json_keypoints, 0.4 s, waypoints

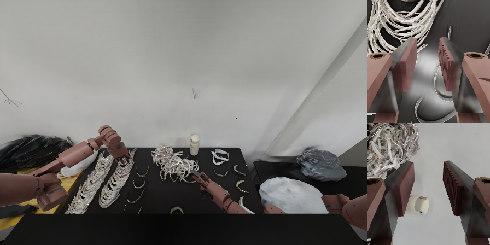R 350 -56 284, 75 57 -34, 27 21 94, 29. L 514 389 131, 10 4 -99, 36 -93 0, 21. Base. Camera 56 0 884, 75 0 -66, 0 -100 0
{"right": {"points": [259.8, -124.3, 324.7, 343.2, -61.3, 260.9, 356.4, -51.2, 306.9]}, "left": {"points": [502.2, 384.0, 250.5, 521.3, 369.5, 131.2, 506.4, 408.0, 131.2]}, "base": [0.0, 0.0, 0.000]}

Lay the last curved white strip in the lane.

{"done": true}
